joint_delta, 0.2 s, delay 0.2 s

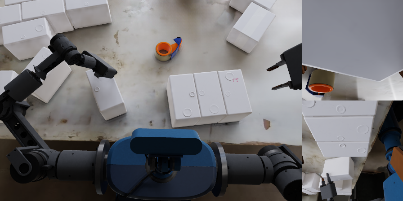R joints 41 31 -74 -46 -118 -58, 316 -406 367, -4 48 -88, -100 -8 0, 68. L joints -11 47 -89 87 -72 -10, 455 231 147, 34 -26 -91, 61 79 0, 68. Camera -36 35 1100, 33 0 -94, 2 -100 1

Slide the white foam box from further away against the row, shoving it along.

R500500500500500500501 L492500469490486500500
